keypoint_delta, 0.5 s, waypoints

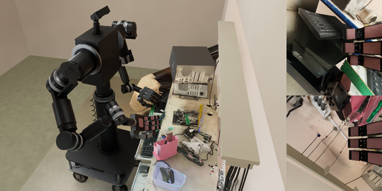R 89 1099 1221, 58 77 -25, 53 -12 84, 43, tips -24 93 159, -32 134 162, -35 156 139, -33 175 112. L 105 1385 1857, 6 66 -75, -96 25 14, 26, tips -21 -99 155, -30 -135 152, -41 -142 118, -40 -161 92. Camera 1323, 0 56 83, 100 0 0

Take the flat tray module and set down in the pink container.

R509485503479528541488511531t501500500m500501501r500501501 L501465464504489490496493494t500500500i500499500r500499500
